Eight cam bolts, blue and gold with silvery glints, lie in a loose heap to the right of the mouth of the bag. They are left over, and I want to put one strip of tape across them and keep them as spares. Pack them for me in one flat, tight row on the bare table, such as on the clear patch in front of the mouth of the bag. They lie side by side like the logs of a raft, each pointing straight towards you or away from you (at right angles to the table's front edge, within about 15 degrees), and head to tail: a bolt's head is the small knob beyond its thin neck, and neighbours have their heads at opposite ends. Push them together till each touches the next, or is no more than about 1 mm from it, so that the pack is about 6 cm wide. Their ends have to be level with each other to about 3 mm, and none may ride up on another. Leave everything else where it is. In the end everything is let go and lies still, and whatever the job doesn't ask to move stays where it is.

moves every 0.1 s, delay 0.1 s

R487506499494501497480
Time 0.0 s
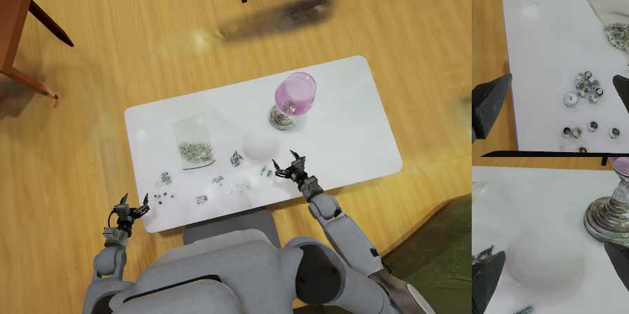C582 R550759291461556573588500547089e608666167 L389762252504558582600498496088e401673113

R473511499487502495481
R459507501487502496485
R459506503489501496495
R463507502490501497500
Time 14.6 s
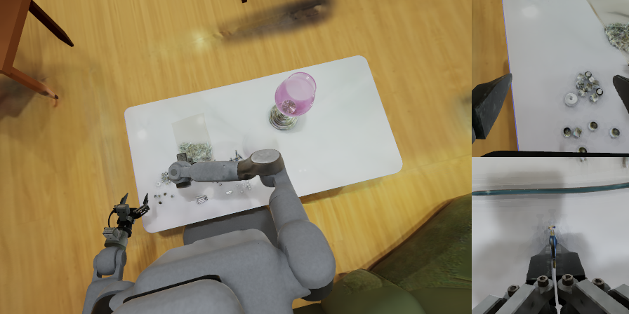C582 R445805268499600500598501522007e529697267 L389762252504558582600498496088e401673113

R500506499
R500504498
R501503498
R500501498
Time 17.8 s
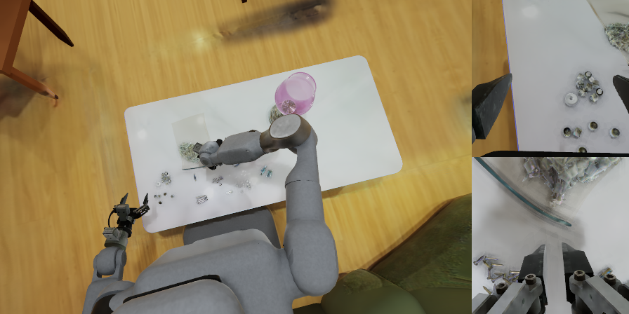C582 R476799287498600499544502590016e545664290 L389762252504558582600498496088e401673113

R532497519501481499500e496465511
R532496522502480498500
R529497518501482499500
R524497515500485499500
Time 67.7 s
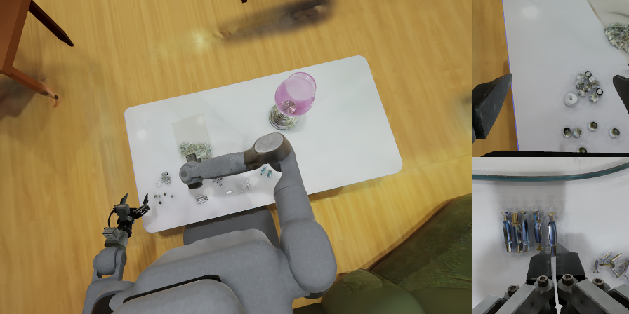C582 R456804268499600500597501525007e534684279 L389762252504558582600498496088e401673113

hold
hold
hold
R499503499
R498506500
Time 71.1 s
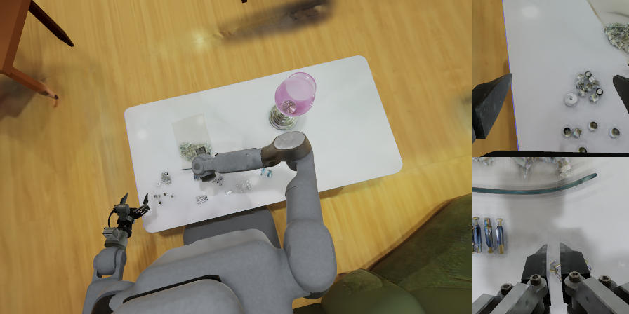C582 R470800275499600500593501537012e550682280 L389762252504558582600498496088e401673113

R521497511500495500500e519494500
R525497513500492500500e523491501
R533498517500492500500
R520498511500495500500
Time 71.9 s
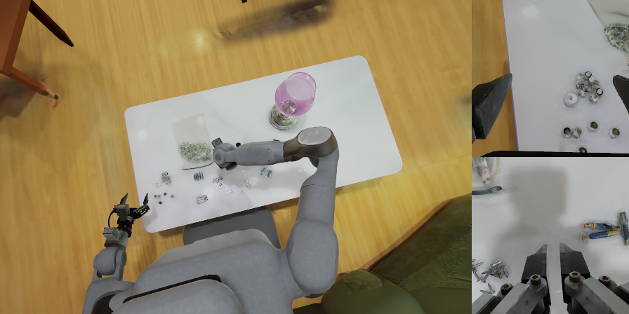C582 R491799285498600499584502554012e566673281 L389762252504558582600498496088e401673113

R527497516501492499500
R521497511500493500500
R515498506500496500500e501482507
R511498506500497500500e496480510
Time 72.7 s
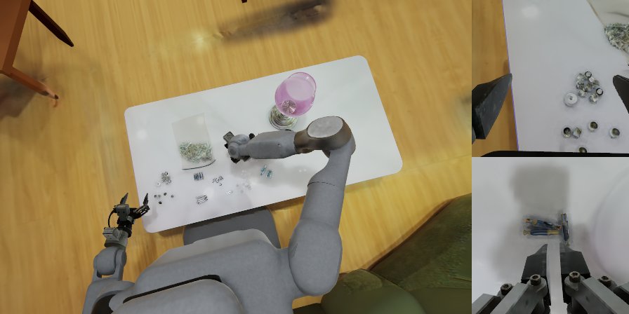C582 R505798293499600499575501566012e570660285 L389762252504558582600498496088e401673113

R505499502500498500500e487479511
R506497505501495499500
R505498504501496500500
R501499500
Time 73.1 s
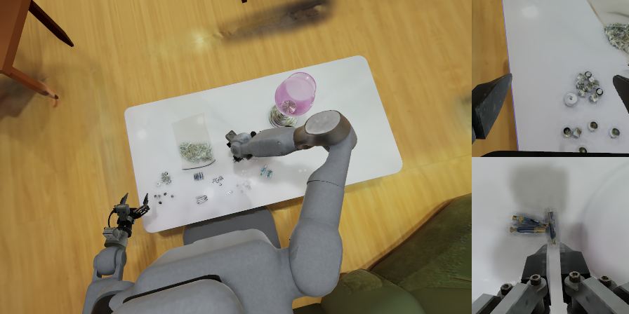C582 R507797294499600500573501569012e567655288 L389762252504558582600498496088e401673113

R502499500499498500500e487485508
Re486486508
R501498504
hold
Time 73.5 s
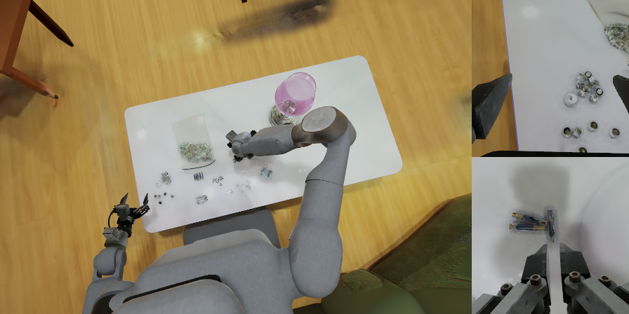C582 R508797294499600499571501570012e565651289 L389762252504558582600498496088e401673113

hold
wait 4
R499507499500501500500
R499512499500502500500
R500513498500503500500
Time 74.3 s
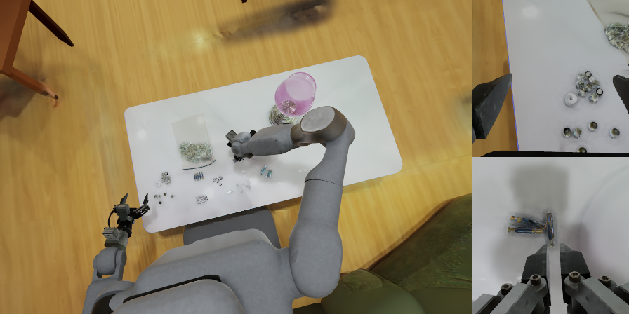C582 R508798295499600499572501570012e564652290 L389762252504558582600498496088e401673113

R499509499e488499504
R500507499e486496505
R502506502
R502507502
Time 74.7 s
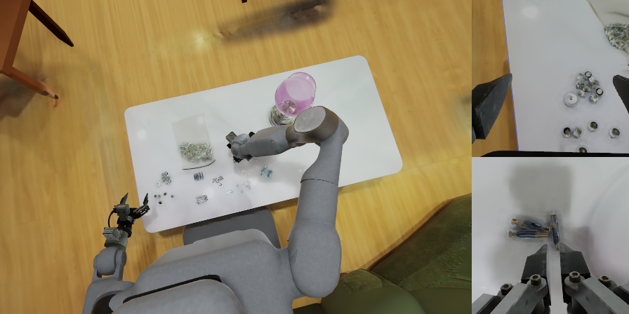C582 R507802294499600499573501568012e560653290 L389762252504558582600498496088e401673113

R501508500
R501509499
R501506499e490499503
R501503500e491496503
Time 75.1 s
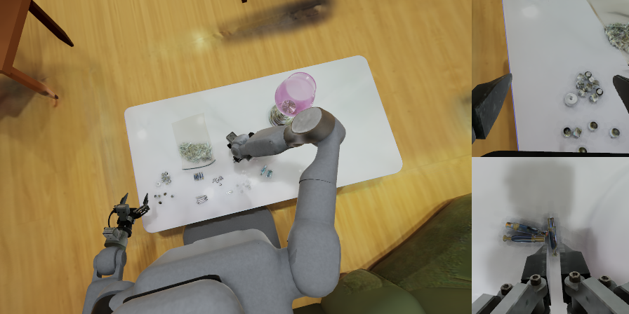C582 R507805294499600499573501568012e559654291 L389762252504558582600498496088e401673113

hold
hold
hold
hold
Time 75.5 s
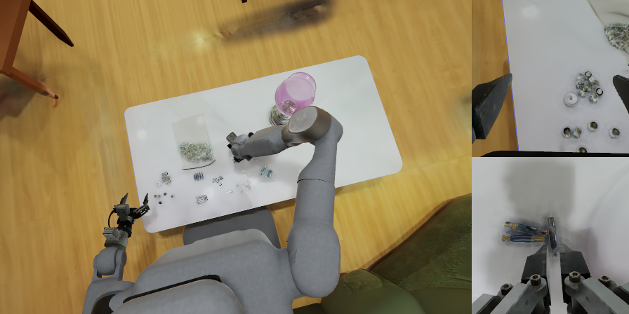C582 R507805294499600499573501568012e557653291 L389762252504558582600498496088e401673113

R500501500
R500502500
R500503499
R501504499
R501505499e492499502
R501505499e490498502
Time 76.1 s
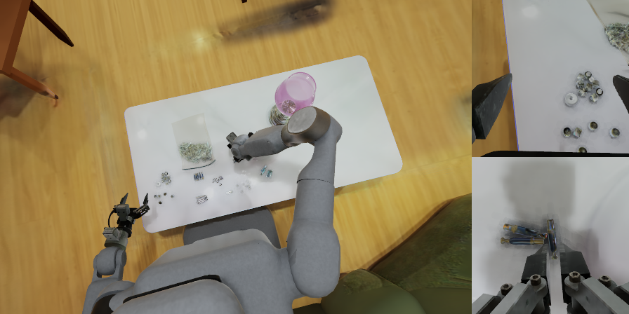C582 R507806294499600499573501568012e556654291 L389762252504558582600498496088e401673113

R501503500
R501502501
R500502500500500500495
R500501499500500500495
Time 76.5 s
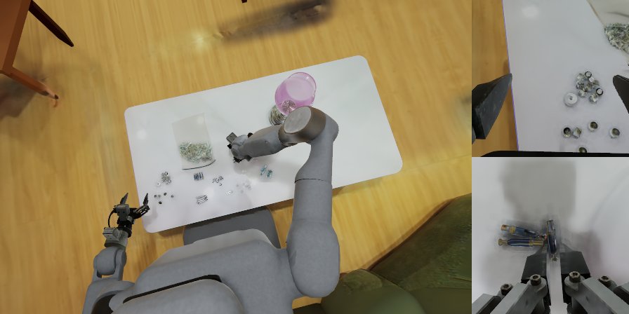C582 R507807295499600500573501568012e554653292 L389762252504558582600498496088e401673113

R500501499500500500493
R501501499500500500495
R501501498500500500495
R501500499500500500495
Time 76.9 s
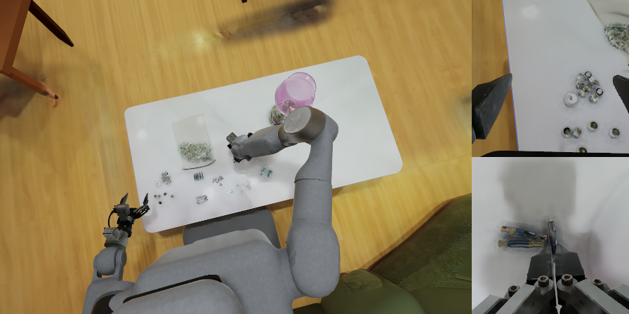C582 R507807295499600500573501568006e554653292 L389762252504558582600498496088e401673113

R501500499500500500495
R501497499500500500504
R501494499
R500489501
R500485502
R500490502e499489502
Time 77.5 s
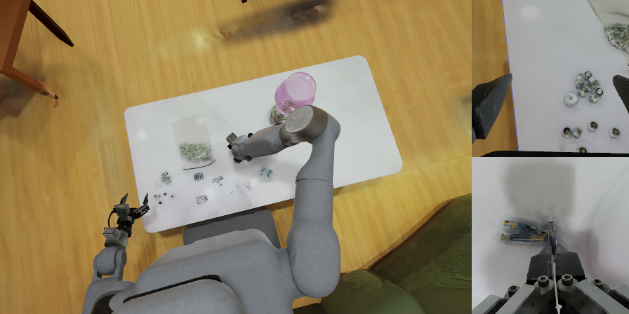C582 R508805294499600500573501568006e554652292 L389762252504558582600498496088e401673113

R499496502e497494502
hold
R499499501
R499499501
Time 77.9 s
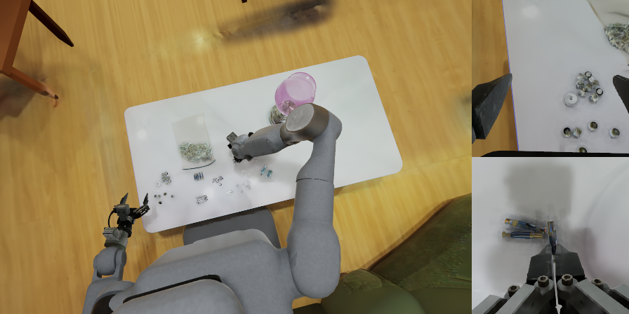C582 R508803294499600500573501568006e554650292 L389762252504558582600498496088e401673113

R499498501
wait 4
R487496494500504500500
R474493487500509500500
R475494488499506501500
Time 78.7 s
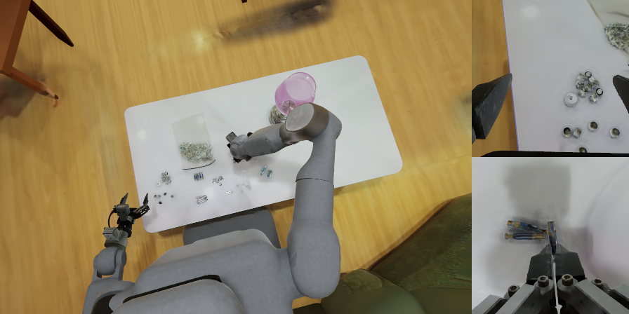C582 R505802293500600500577500564006e554650293 L389762252504558582600498496088e401673113

R475496486499504501500
R473497486500507500500
R464497480500507501500
R465499480500507500500
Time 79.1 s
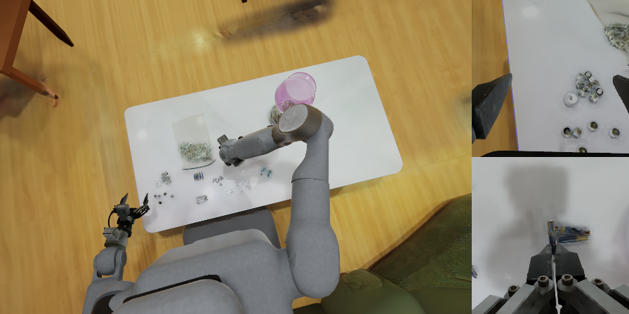C582 R495800288499600500583500556006e549653293 L389762252504558582600498496088e401673113

R465500480499507500500e489522495
R465500482499507501500e492524494
R465502482500509501500
R465503482500509501500
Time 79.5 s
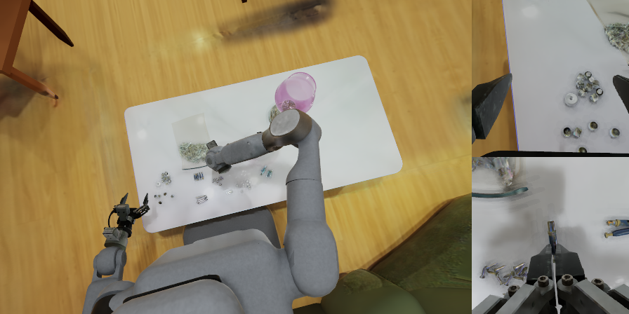C582 R482800281500600500588500547006e544660291 L389762252504558582600498496088e401673113

R465503481499508501500e488528490
R470505485500507500500e492531488
R472506484499508501500
R477505486499507501500
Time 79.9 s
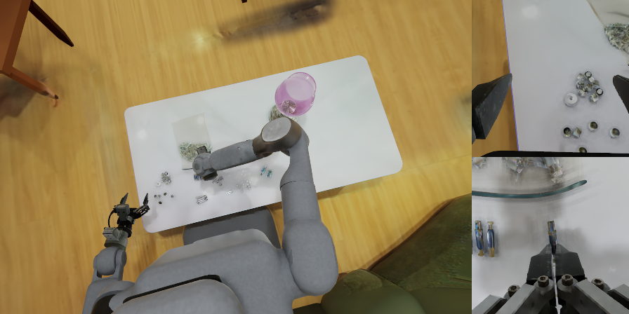C582 R469801275499600500593500536006e539669288 L389762252504558582600498496088e401673113

R485504493500504500500e498520490
R488504495500503500500e501521489
R489505492499505501500
R491505495500504500500
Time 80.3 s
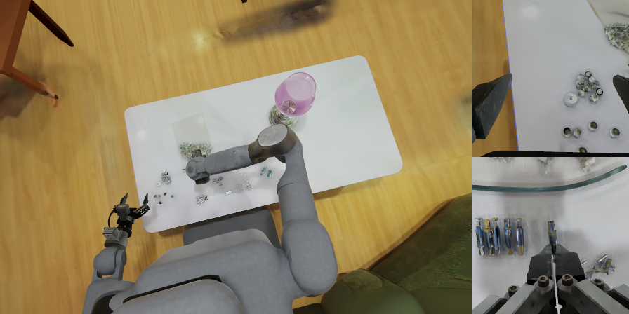C582 R463802272499600500595501530006e537676284 L389762252504558582600498496088e401673113

R492504495500503500500
R494503497e502514492
R496503498500503500500e504515491
R496504496499504500500
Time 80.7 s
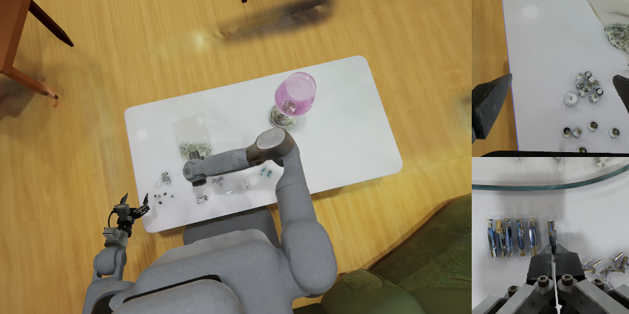C582 R460803270499600500596501527006e536680282 L389762252504558582600498496088e401673113

R497504498500503500500
R497503498500503500500
R498503498
R499502500e502509494
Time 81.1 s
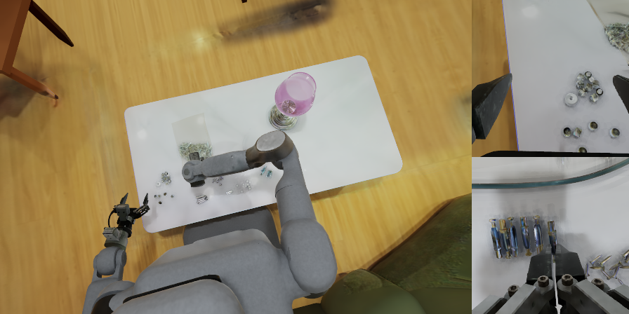C582 R459805269499600500597501523006e536682280 L389762252504558582600498496088e401673113

Re503508495
hold
R502501501
R502501501
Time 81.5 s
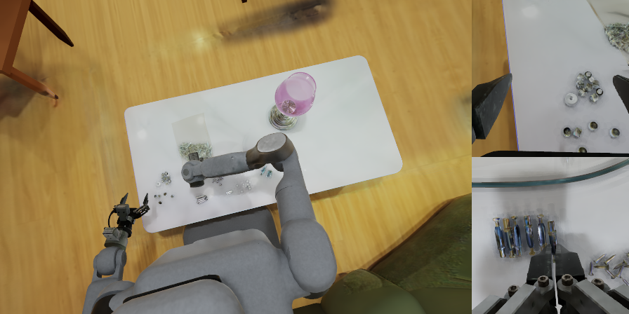C582 R458805269499600500597501523006e536684279 L389762252504558582600498496088e401673113

R502501501
hold
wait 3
R499502502
R499505504
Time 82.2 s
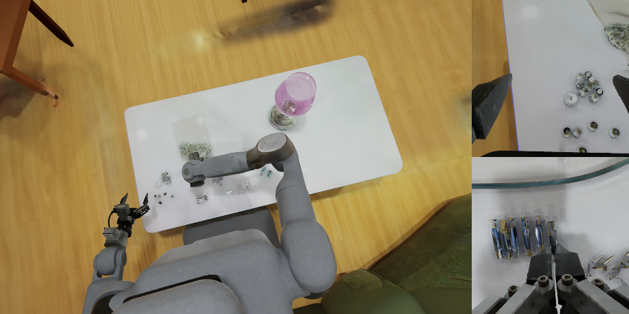C582 R459805269499600500597501523006e536684279 L389762252504558582600498496088e401673113

R498503503
R496503499
R494503497e498509493
R493503496e498510492
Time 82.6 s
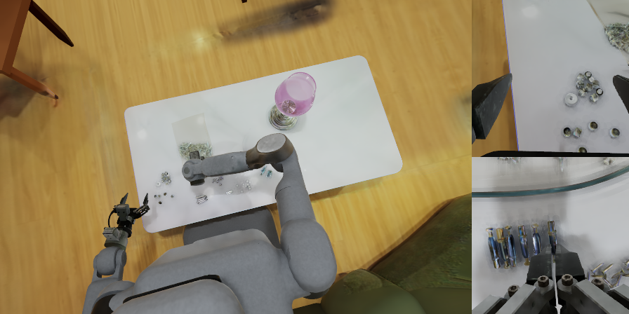C582 R459807271499600501597501522006e536685279 L389762252504558582600498496088e401673113

R493502495
R494500497
R495500498
R496500498
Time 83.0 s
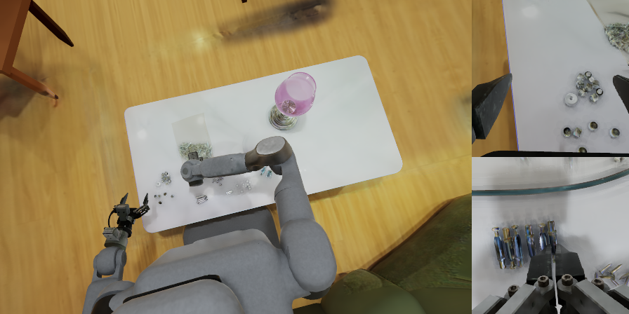C582 R457807270499600500597501522006e535687277 L389762252504558582600498496088e401673113

R497500498e500504497
R498500498e500504497
R498500497
hold
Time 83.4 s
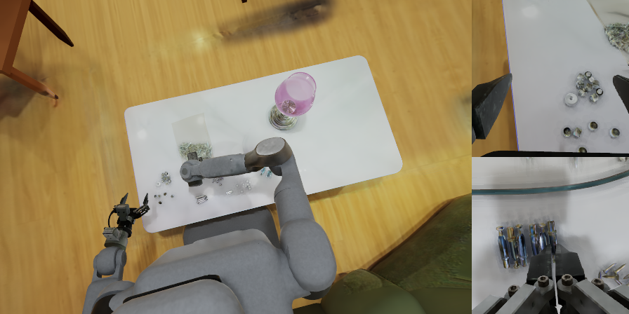C582 R456807270499600500597501522006e535688276 L389762252504558582600498496088e401673113

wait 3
R500500498
hold
hold
R500500500500501500514
R500500500500501500506
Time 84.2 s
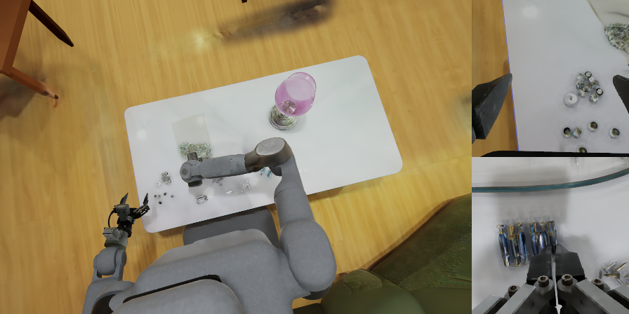C582 R456807269499600500597501522007e535688276 L389762252504558582600498496088e401673113

hold
hold
hold
hold
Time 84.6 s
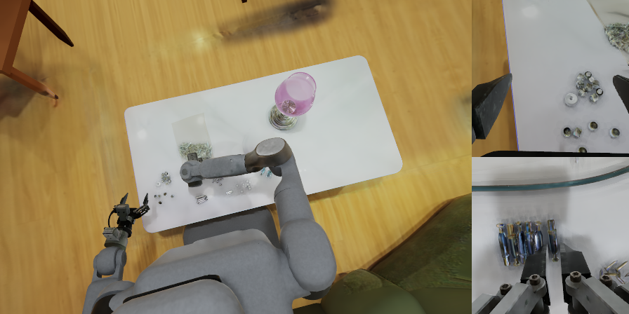C582 R456807269499600500598501522013e535688276 L389762252504558582600498496088e401673113

R500495501
R501492501
R501486502
R503483502e511500500
R508487506500508500500e518504497
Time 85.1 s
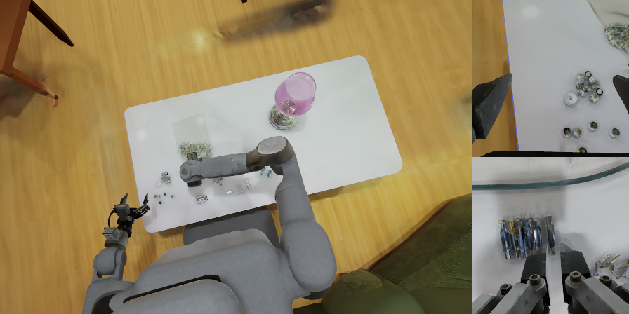C582 R457804269499600500598501522013e537687277 L389762252504558582600498496088e401673113

R514493507500517500500
R522497511500520500500
R524496512499520501500
R526497514499520500500
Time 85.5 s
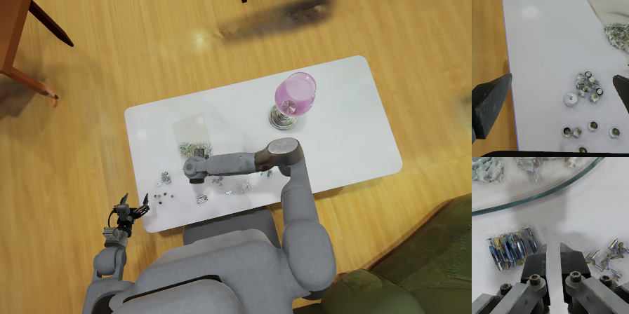C582 R462800273499600501600501499013e545689275 L389762252504558582600498496088e401673113

R526498515500520500500
R525498514500520500500
R526498513500520500500
R526498514500520500500
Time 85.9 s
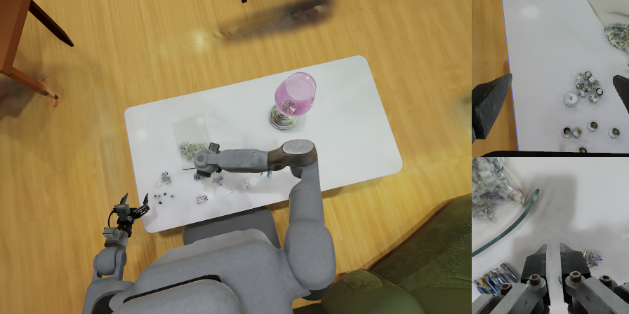C582 R472799279499600501595501470013e555689274 L389762252504558582600498496088e401673113

R526499514500520500500
R526499515500520500500
R525498514500520500500e524506485
R524498514500519500500e522507483
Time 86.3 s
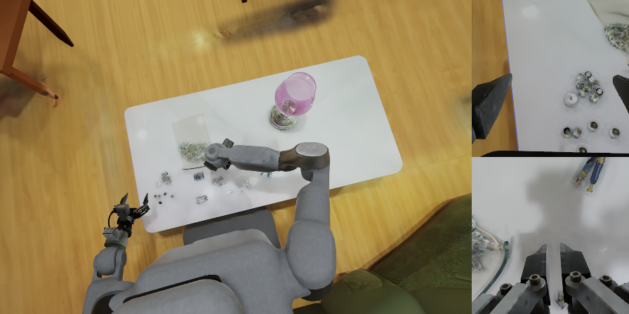C582 R482798285500600501583501444013e564689270 L389762252504558582600498496088e401673113

R521499510499516501500
R516499508500512500500
R513499508501511500500
R510499505500511501500
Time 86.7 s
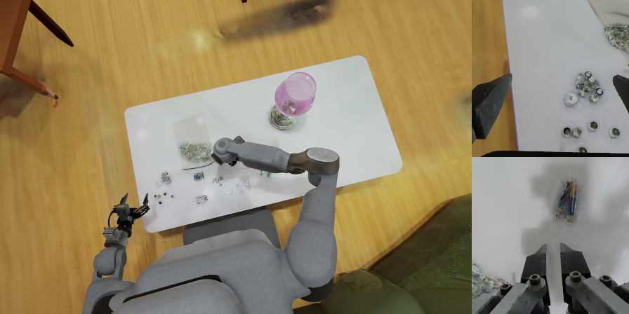C582 R490798289500600501569501428013e571690266 L389762252504558582600498496088e401673113

R511499505500510500500e508508487
R509499505500508500500e506510486
R504500501499506501500
R505500502500510500500
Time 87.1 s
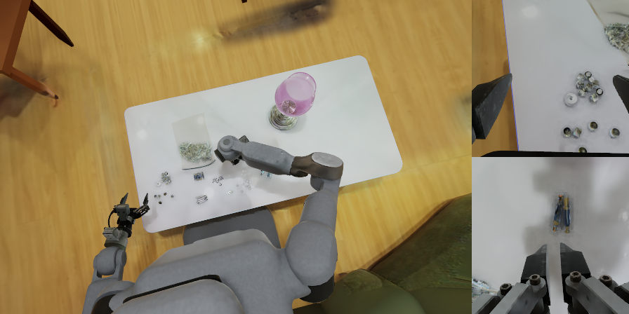C582 R493797291500600501559501419013e574692262 L389762252504558582600498496088e401673113

R507499503500514500500
R506499502500511500500
R504500503500509500500e501511487
R502500502500510500500e499513485
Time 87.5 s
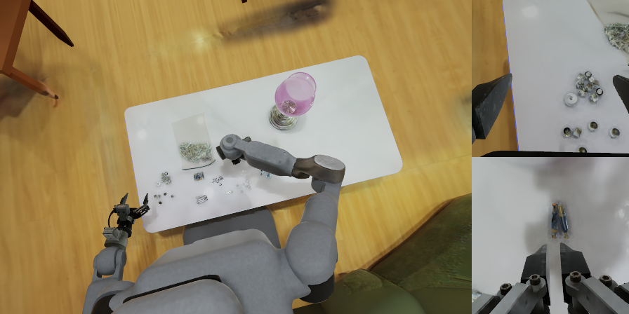C582 R495797293500600501546501411013e575694259 L389762252504558582600498496088e401673113

R499501498499507501500
hold
hold
hold
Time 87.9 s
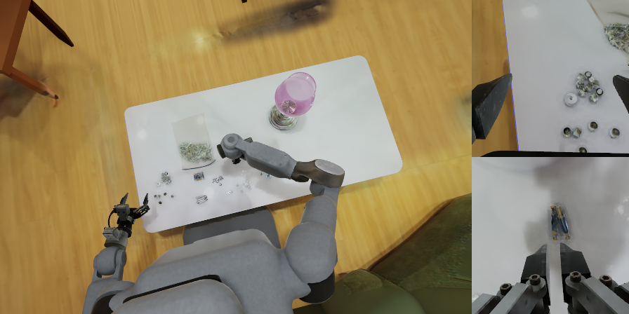C582 R496797293500600501539501408013e575697256 L389762252504558582600498496088e401673113

hold
R500507500500502500500
R500511500
R501513498500503499500
R501508499e496509491
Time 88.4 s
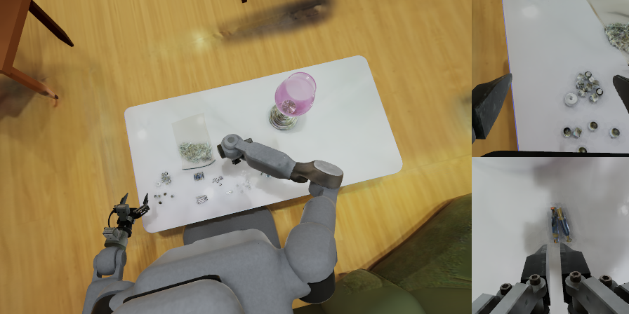C582 R496800293500600501537501407013e574698255 L389762252504558582600498496088e401673113

R500507500e496509490
R499507499
R500508499
R500508500
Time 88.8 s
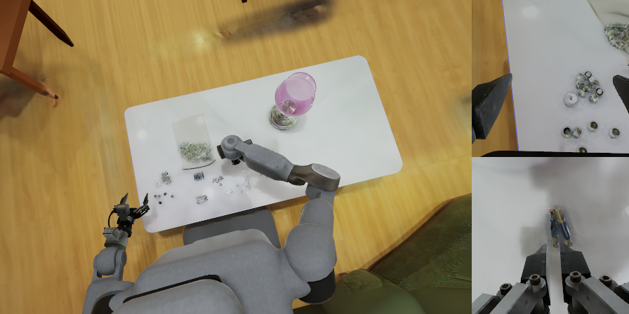C582 R496803293500600501536501407013e572701253 L389762252504558582600498496088e401673113

R500508500
R500505500
Re499504494
Re500504495
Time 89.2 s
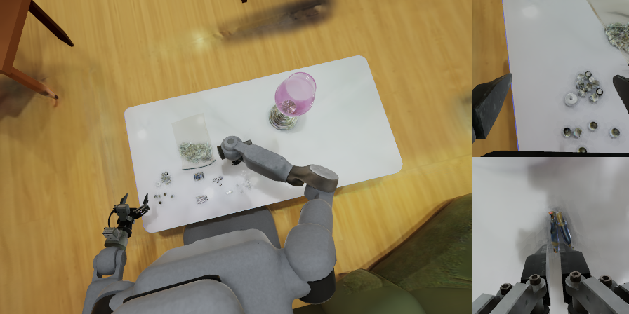C582 R496805293501600501536501407013e571701252 L389762252504558582600498496088e401673113

hold
hold
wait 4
R500502500
R499503500
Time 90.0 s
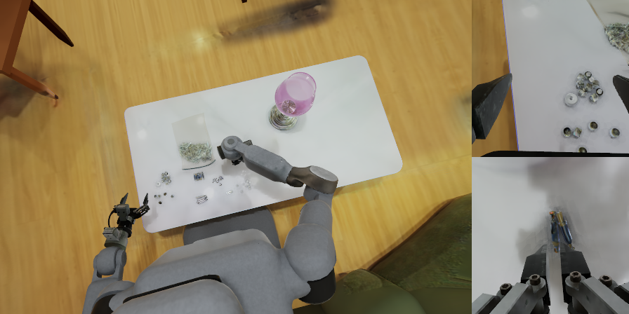C582 R496805293500600501536501407013e571702251 L389762252504558582600498496088e401673113

R499504500
R500504500
R501504500e498505493
R500504500e498506492
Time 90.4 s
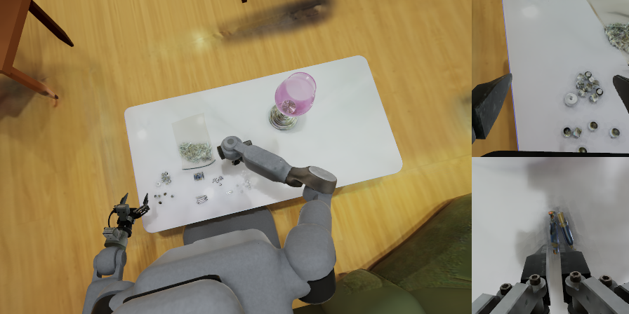C582 R496806293501600501536501407013e570703250 L389762252504558582600498496088e401673113

R499503498
R500502499500500501495
R500501500500500500495
R501500500500501500493
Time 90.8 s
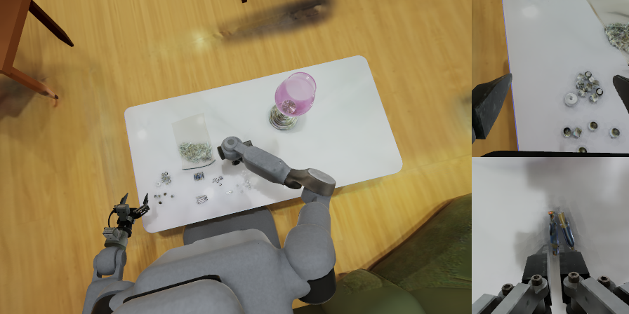C582 R495807293500600501536501407010e570704249 L389762252504558582600498496088e401673113

R500500500500500500495
R500500500500500500495
R500500500500500500495
R500500500500500500495
R500497500500500500504
R500494500
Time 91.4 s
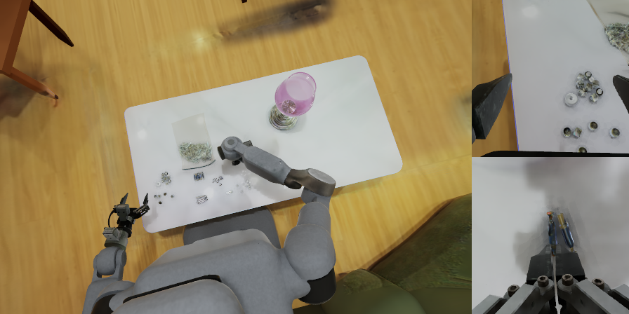C582 R495807292500600501536501407007e570704249 L389762252504558582600498496088e401673113

R501489501
R501485501
R500490502
R500496502e500502497
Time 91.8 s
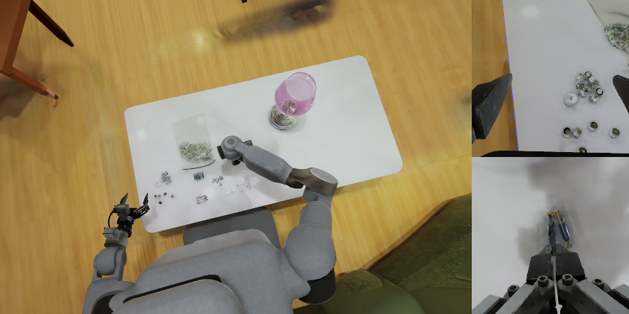C582 R495804292500600501536501407007e571703249 L389762252504558582600498496088e401673113

Re499503496
R498500498
R498500499
hold
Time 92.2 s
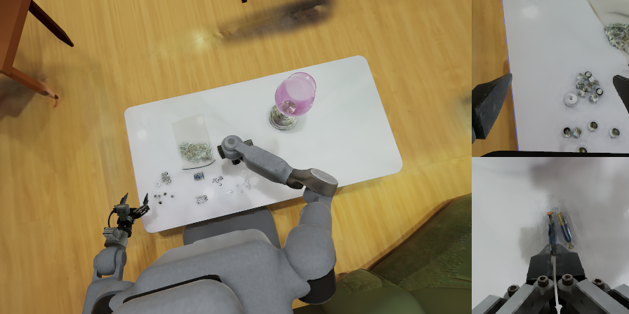C582 R496803293500600501536501407007e571704249 L389762252504558582600498496088e401673113

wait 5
R494497495500492500500
R487493491500483500500
R480492488500480500500
R477492487500480500500
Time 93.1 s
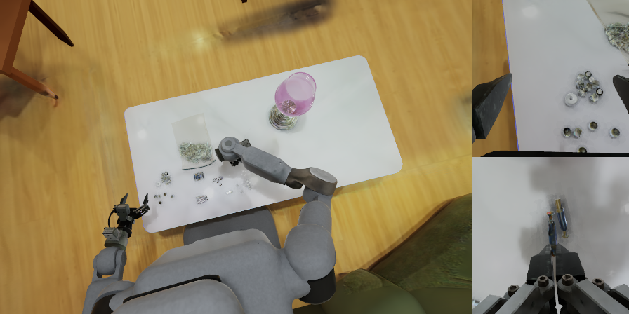C582 R493802290500600501549500413007e570703250 L389762252504558582600498496088e401673113

R475494485500479500500
R475495486501479501500
R475497485500480501500
R476498484500480500500e485494517
